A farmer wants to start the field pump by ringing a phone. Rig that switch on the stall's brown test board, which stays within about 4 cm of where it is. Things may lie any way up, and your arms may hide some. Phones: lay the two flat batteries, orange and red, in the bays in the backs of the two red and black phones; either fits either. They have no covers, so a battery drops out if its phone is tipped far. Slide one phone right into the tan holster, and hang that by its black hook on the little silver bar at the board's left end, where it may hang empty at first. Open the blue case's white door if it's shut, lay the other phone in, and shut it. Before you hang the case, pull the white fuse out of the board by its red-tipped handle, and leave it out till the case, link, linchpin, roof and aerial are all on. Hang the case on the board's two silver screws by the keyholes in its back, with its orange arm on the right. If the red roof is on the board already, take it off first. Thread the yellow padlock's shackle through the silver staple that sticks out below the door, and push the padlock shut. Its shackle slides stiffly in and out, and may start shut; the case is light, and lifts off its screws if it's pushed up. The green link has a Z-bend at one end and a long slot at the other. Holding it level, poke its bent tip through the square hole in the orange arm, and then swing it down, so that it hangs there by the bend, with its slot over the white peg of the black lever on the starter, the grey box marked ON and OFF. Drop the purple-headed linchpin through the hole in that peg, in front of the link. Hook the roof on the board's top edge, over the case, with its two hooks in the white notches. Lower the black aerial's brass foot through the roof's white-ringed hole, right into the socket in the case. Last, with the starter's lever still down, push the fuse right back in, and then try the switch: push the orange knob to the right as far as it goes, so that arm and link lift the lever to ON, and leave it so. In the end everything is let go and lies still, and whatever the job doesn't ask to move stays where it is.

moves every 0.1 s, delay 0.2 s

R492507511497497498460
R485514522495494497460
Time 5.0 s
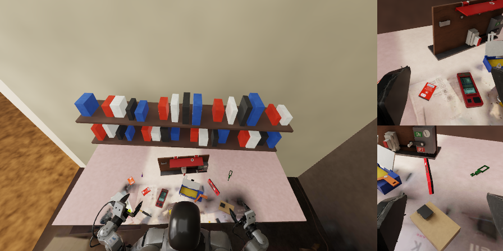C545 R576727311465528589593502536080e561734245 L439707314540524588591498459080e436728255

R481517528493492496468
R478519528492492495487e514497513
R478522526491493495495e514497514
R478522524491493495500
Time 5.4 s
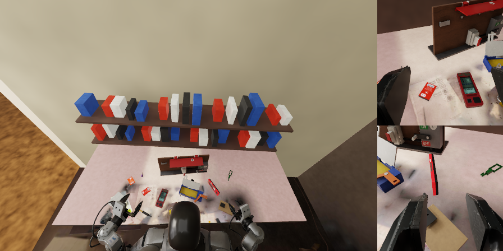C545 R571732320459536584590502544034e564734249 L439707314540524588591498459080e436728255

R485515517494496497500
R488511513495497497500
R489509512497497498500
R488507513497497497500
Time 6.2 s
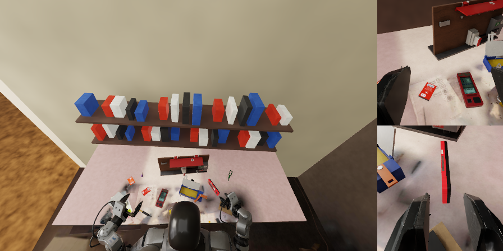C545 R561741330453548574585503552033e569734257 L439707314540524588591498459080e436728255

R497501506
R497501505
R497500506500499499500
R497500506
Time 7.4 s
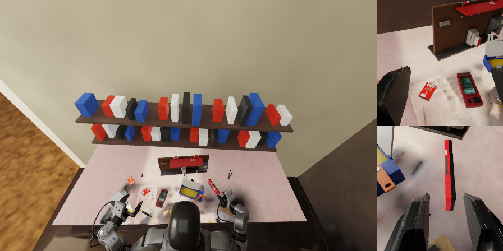C545 R558743333452550572584504554033e570734260 L439707314540524588591498459080e436728255

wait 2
R498506504500500499500
R497512508
R497515510
R497514509
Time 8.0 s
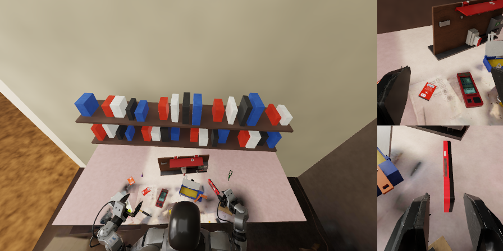C545 R558744334453551572584503554033e569734261 L439707314540524588591498459080e436728255

R498510506
R498508504
R497506503
R497506503
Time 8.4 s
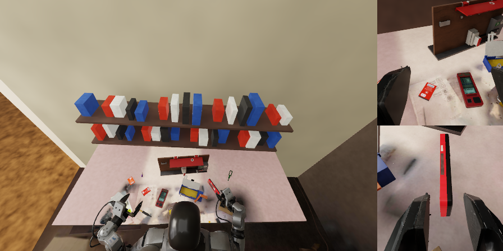C545 R558748337453551572584503553033e568735262 L439707314540524588591498459080e436728255

R497505503
R498505503
R497504503
R497504503
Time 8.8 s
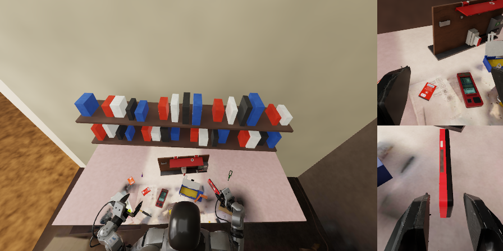C545 R557750338453551572585502553033e567736262 L439707314540524588591498459080e436728255

R498502502
R498501501
hold
hold
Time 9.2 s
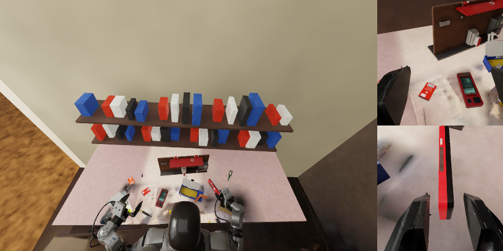C545 R557752338453551572585503553033e567736263 L439707314540524588591498459080e436728255

hold
R499499500500500500472
R499499500500500500472
R499499500500500500486
R499500500500500500493
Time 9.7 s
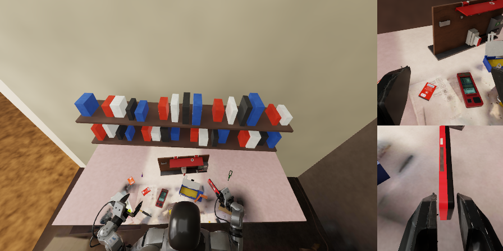C545 R557752339453551572585502553016e567736263 L439707314540524588591498459080e436728255

R499500500500500500493
R500500500500500500493
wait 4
Re511492496
Re522483492
R498500499e529475491
R496500499e528472493
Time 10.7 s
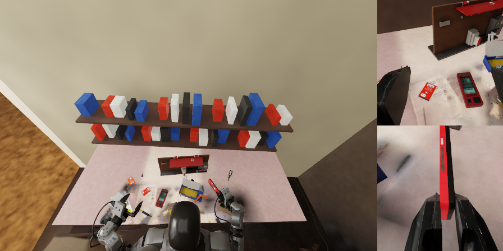C545 R558752339455552572585500553013e570734262 L439707314540524588591498459080e436728255

R498500500e527469496
hold
R503500500
R505500500
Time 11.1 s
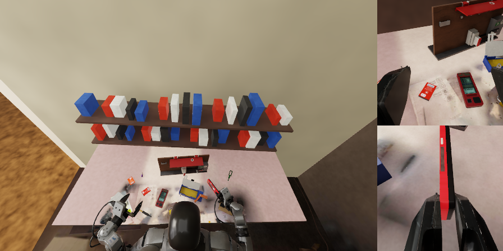C545 R556752339452551571584502555013e577727260 L439707314540524588591498459080e436728255

R505501500
R503500501
hold
hold
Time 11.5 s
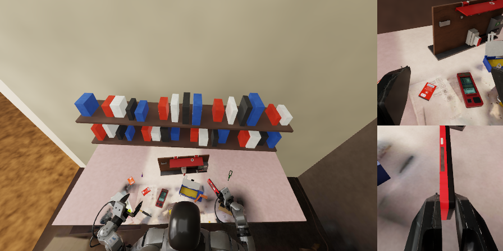C545 R556752339453551572585502553013e579725260 L439707314540524588591498459080e436728255

hold
hold
R500495500 L505501504500502501481
R500489500 L509502508500505503481
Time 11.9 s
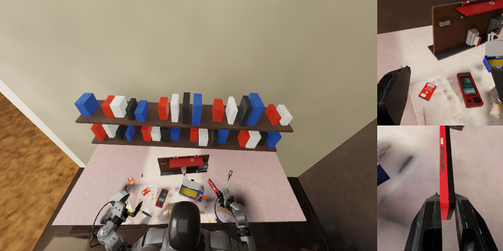C545 R557752339453551572585502553013e579724260 L439707314540524588591498459080e435728255

R499484500500499501490 L513502510499507504490
R499482500 L515502511499508505500
R500482500 L515502511500507505500e496495499
R499482501500499501490 L514503510500507504500e497495497
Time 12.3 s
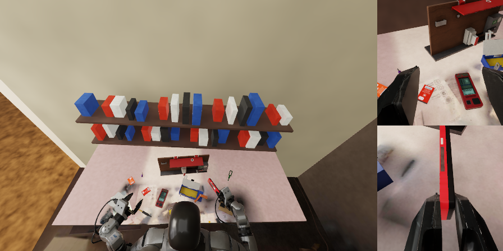C545 R557749339453551572585503553013e580723260 L441708316544525586589500455062e435728256

R498485502499498502490 L516501510500508504500
R497489502498497504490 L515500511501508504500
R497491501497497504490 L515501510500508504500
R498493501496497505490 L515502510500507504500
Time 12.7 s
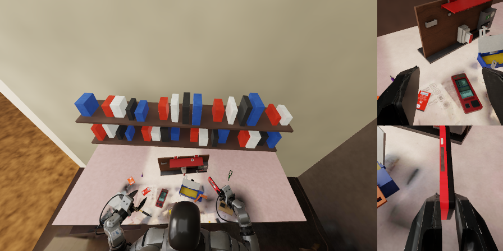C545 R556743339451551571584505555013e582721261 L446709320549528583585504448062e434726257

R498493501496496505490 L515502510500507505500
R498494501496497504490 L514502509500507505500e495494502
R497493501496496504490 L514502508500507505500e495493501
R495493500496496505490 L515500507501508504500
